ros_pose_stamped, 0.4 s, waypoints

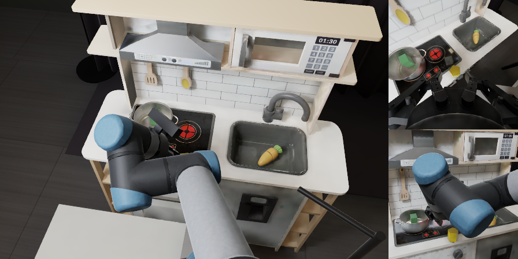R 308 139 84, 44 -33 -83, -60 -80 0, 62. Camera -202 2 856, 61 10 -78, 17 -99 0
pose: {position: {x: 0.3084, y: 0.1386, z: 0.0843}, orientation: {x: 0.908, y: -0.304, z: 0.275, w: 0.093}}
gripper: {position: 0.0620}

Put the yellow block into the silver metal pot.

pose: {position: {x: 0.3283, y: 0.1191, z: 0.0410}, orientation: {x: 0.907, y: -0.307, z: 0.273, w: 0.093}}
